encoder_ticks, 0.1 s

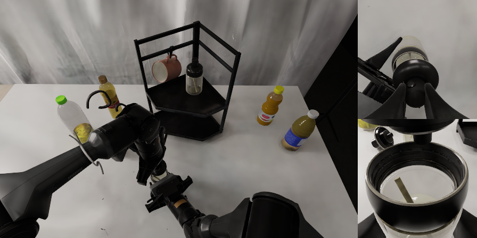R joints 73 121 -47 40 -51 -14, 260 95 42, 73 54 -42, 60 -80 0, 62. L joints -39 93 -77 -1 72 -115, 262 95 171, 6 -5 -100, 97 -21 7, 22. Camera 2 1 717, 62 5 -79, 5 -100 -3
2876,3422,1519,2507,1473,1890,62,1601,3110,1177,2038,2866,742,22

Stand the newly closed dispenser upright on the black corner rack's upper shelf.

2874,3419,1517,2514,1476,1883,21,1600,3117,1178,2036,2870,741,18
